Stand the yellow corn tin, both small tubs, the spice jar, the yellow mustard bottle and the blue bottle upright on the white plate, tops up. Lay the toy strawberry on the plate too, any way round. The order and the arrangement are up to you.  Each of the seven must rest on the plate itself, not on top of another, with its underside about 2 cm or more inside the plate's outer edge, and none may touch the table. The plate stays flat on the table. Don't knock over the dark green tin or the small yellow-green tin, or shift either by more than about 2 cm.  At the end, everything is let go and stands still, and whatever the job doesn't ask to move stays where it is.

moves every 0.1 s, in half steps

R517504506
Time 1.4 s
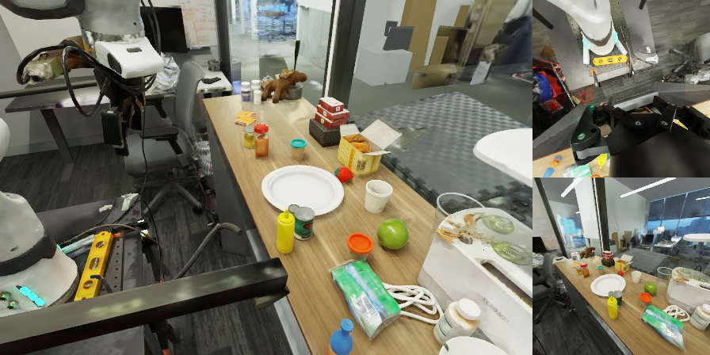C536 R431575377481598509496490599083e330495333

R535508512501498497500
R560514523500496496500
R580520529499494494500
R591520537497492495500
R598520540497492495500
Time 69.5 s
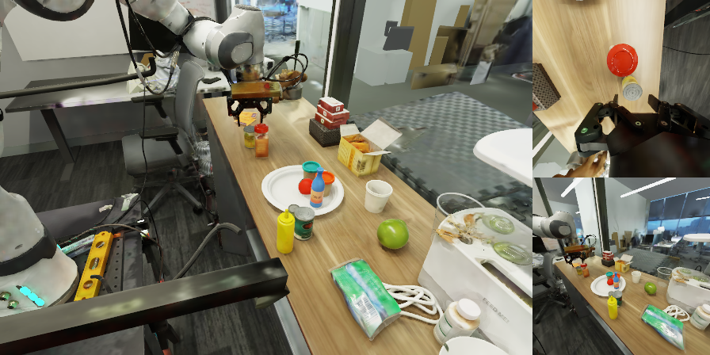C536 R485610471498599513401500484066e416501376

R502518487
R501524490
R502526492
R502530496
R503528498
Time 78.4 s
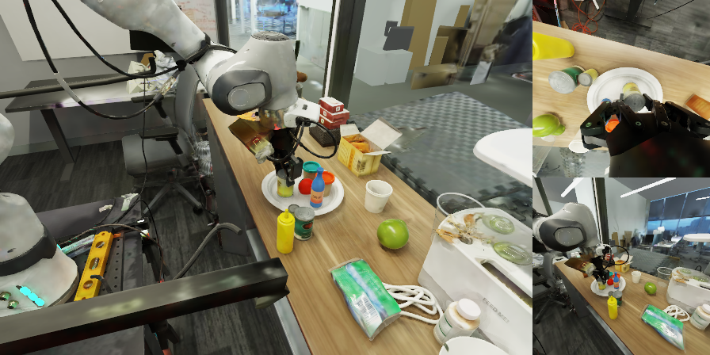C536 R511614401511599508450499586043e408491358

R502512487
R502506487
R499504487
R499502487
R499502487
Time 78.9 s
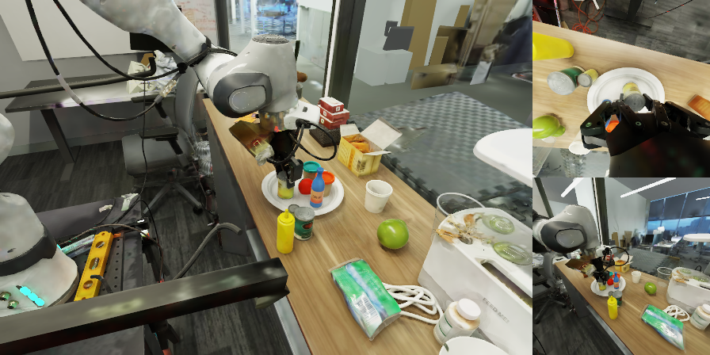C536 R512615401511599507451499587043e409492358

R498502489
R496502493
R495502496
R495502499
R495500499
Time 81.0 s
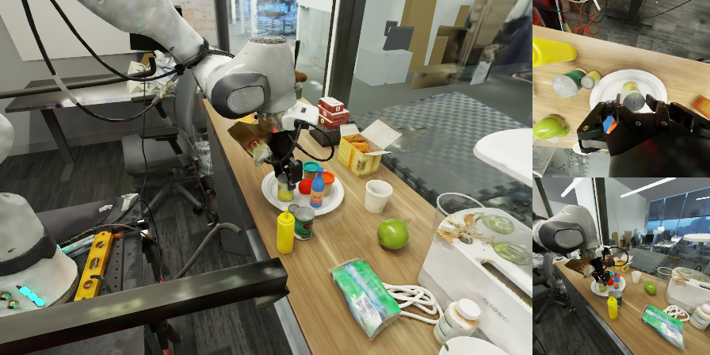C536 R511615399512599506452501588058e408491358

R501500502
R501500502
R501482502
R501464502
R496438514499502503500
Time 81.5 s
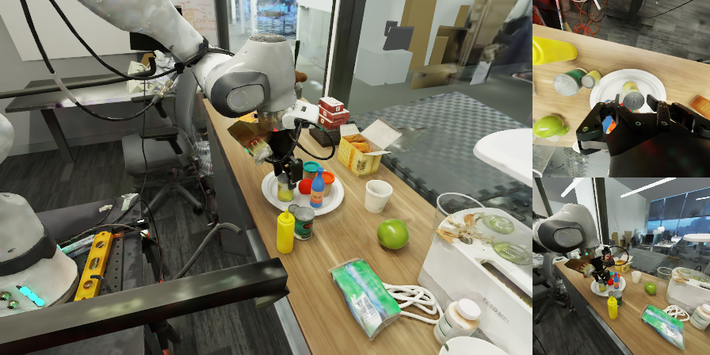C536 R511614399512599506451501587060e408491358

R492416526499506505500
R484426551499508505500
R477444576500512507500
R474466590498512508500
R473478592496512509500
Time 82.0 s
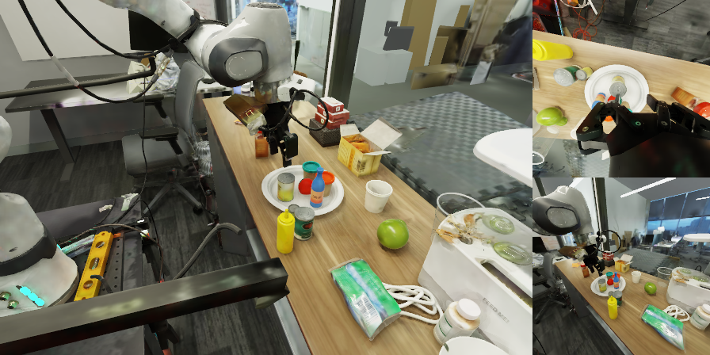C536 R507603409510599505453500588060e403489358

R478482589496514509500
R485484588495514508500
R489488588495514508500
R492490588492514507500
R492494588492512507505
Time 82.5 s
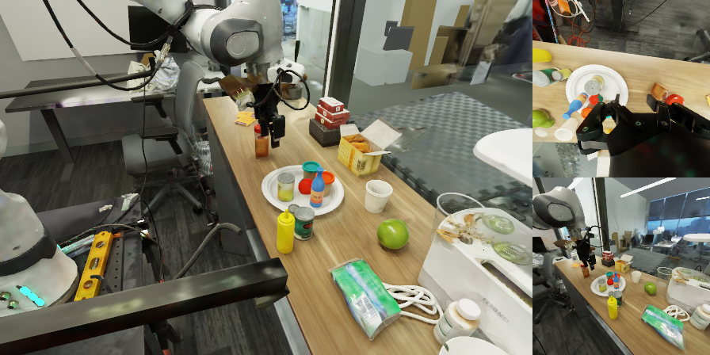C536 R501599425505600504458498591061e403490362

R493494590492512507505
R493498590492514507505
R493500587492514507500
R501502564493512504500
R504506558493510504500
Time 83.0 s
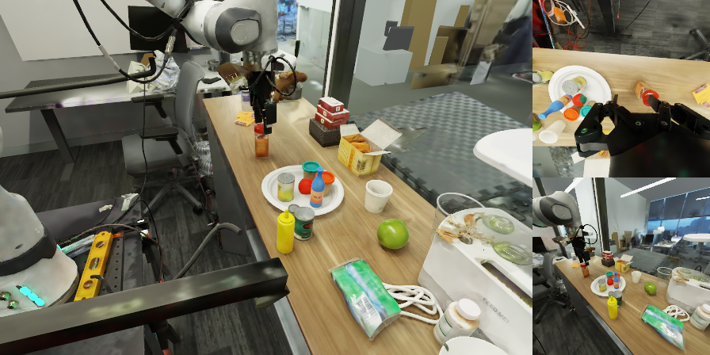C536 R496597440502600503463498593066e406492367

R506506550495510503500
R505506548495510503500
R505506544495508503500
R508506533494508501500
R509504527494506501500
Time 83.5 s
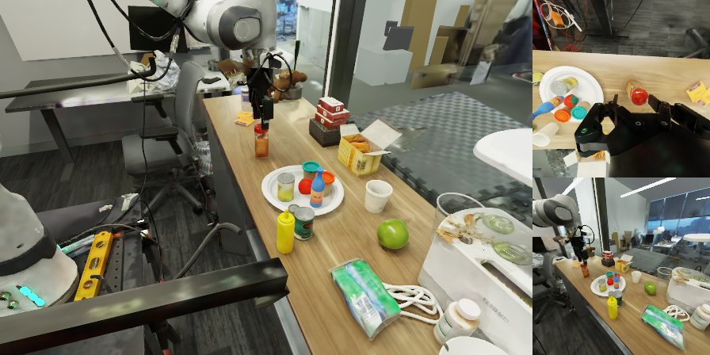C536 R494598447500600502465498594066e408494370

R510504524494506501500
R508504525496506500500
R508504525496506500500
R506506526496506500500
R506506526496506500500
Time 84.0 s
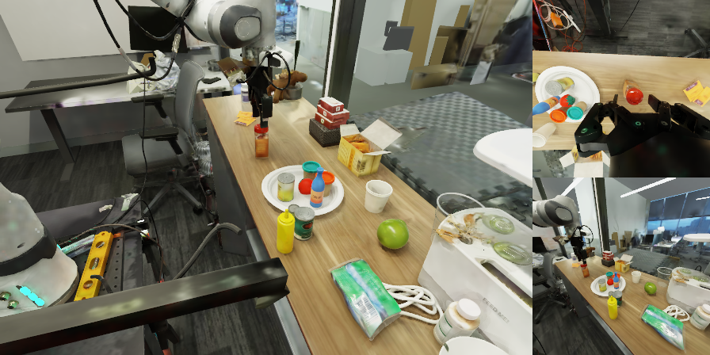C536 R494598450499600502465498594066e409495372

R508504521495504499500
R511504514495504499500
R512504509495504499500
R513504506496506500500
R513504506496506500500
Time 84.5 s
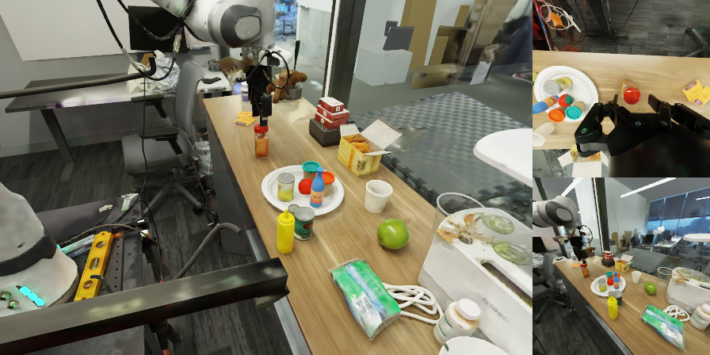C536 R494598452500600501466499594066e409496373

R511504507496504500500
R509504507
R505502504
hold
hold
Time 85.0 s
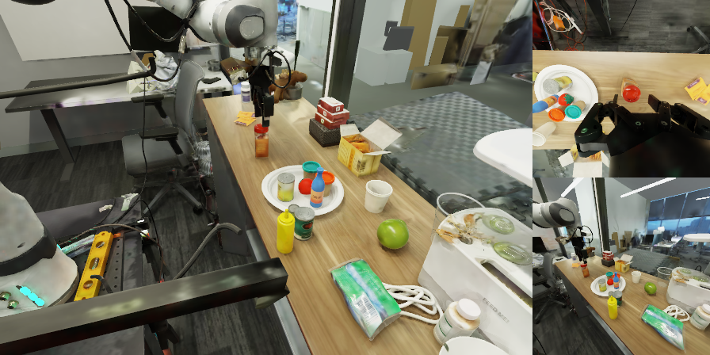C536 R495599453500600499467500594066e411497374

R498498497
R496498498
R496498498
R496498498
R497498495
R497498495
R497498495
R497498495
R497498495
R497498495
R498498497
R496500498
R496500498
R496502498
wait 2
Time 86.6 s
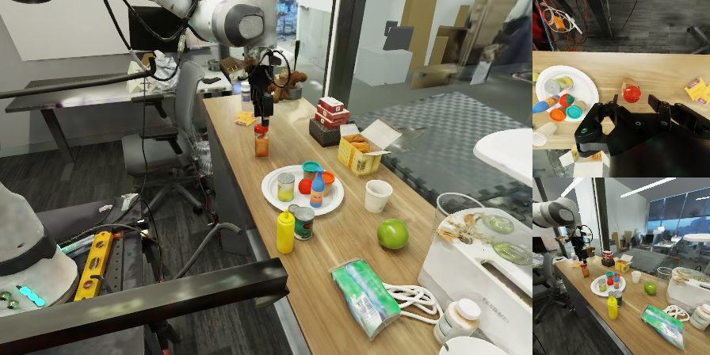C536 R495598452500600499467501594066e411497374

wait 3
R501514502
R499528503
R501534502
R505534504
R509532507
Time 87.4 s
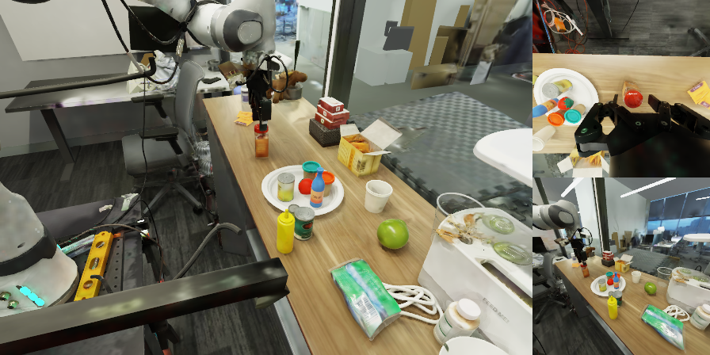C536 R493601451499600499467501594066e411497374

R511528510
R512524509
R513518511
R513514511
R513512511
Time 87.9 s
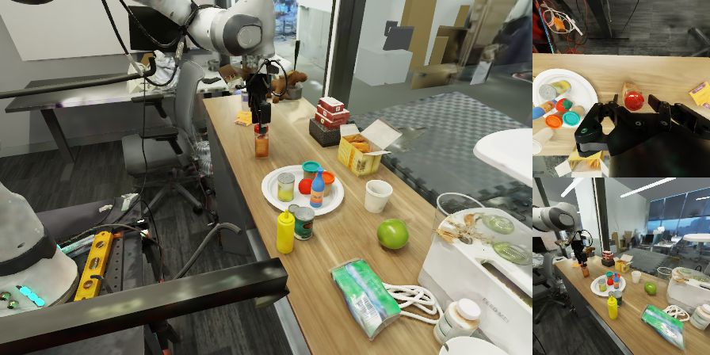C536 R493603451499600499467501594066e411497374

R513512511503500498491
R513512511503500498491
R512512509502500499460
R509508507502500499460
R508504505500500500460
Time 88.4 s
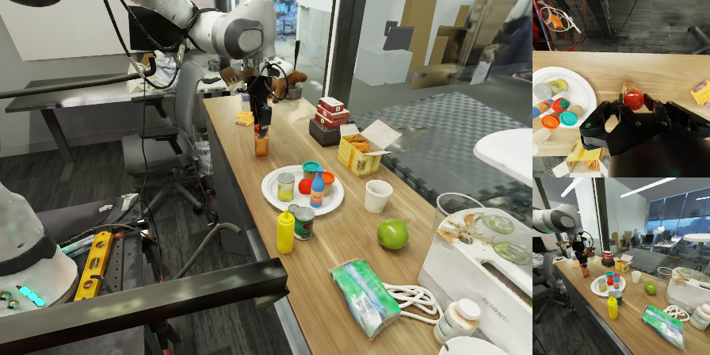C536 R494605452499600500467500594046e412498374

R506498503500500500460
R504498502500500500460
R504498502500500500460
R504488502500500500460
R503476501
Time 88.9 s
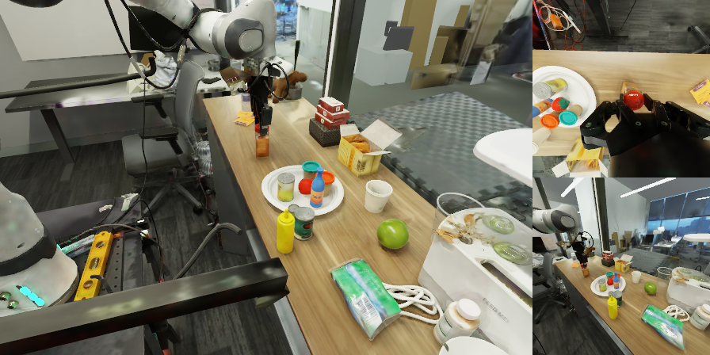C536 R494605452500600500467500594044e412498374

R502458499
R501440497
R497436490
R493438483
R490452483
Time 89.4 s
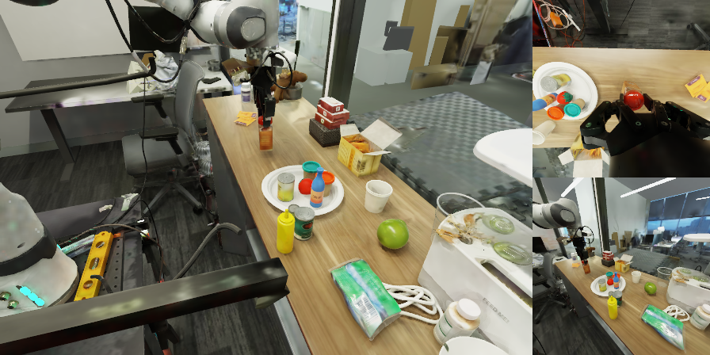C536 R497598453501600501468500595044e412498374

R485466483
R485478486
R483484487
R482484490
R482484490
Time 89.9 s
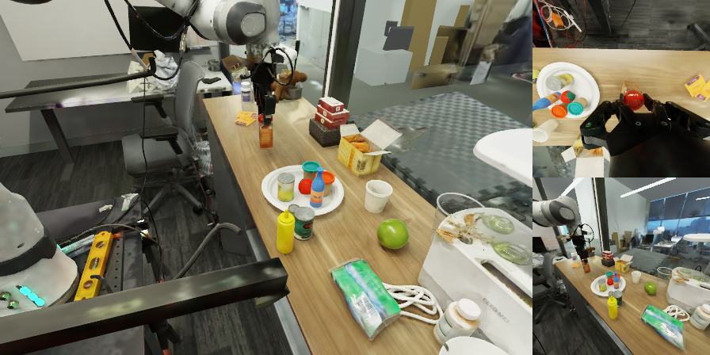C536 R497596452501600500467500595044e411497373

R485484490
R487486494
R489492497
R493498500
R495504499
